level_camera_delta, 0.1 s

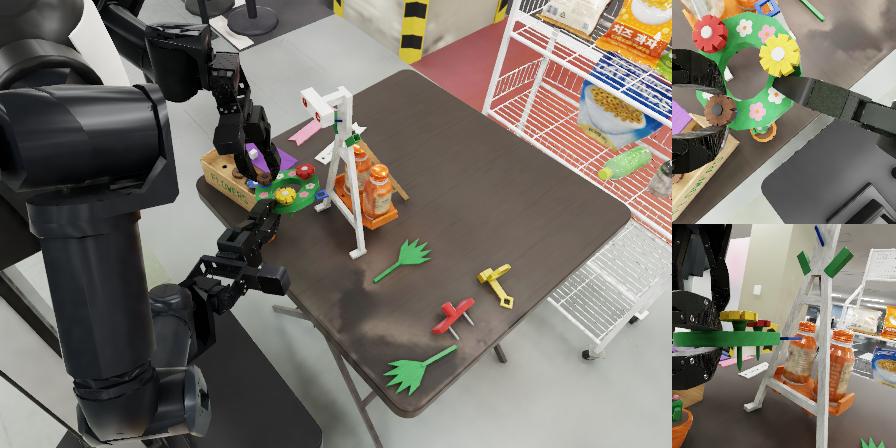R -126 812 699, 40 12 91, 16 97 -20, 16. L -154 802 772, 17 98 -3, -98 17 3, 36. Camera 820, 0 78 63, 100 0 0

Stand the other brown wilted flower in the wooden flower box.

R500500500500500500484 L498502500500500501464
